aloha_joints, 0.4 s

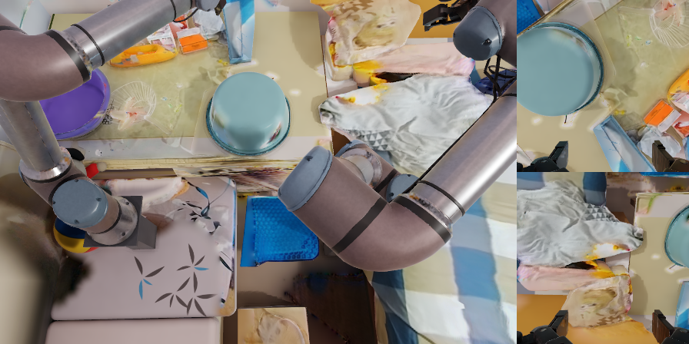R joints 44 -128 110 -93 -71 -42, 366 -486 612, 47 -2 -88, 1 100 -1, 87. L joints 51 -72 82 -111 -87 -5, 610 114 452, 18 -8 -98, 55 84 3, 88. Camera -234 -23 1217, 36 -1 -93, -2 -100 1
[0.885, -1.253, 1.434, -1.936, -1.512, -0.086, 1.00, 0.764, -2.226, 1.928, -1.629, -1.242, -0.735, 1.00]

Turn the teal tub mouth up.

[0.760, -0.937, 1.268, -1.992, -1.535, -0.035, 1.00, 0.764, -2.226, 1.928, -1.629, -1.242, -0.735, 1.00]
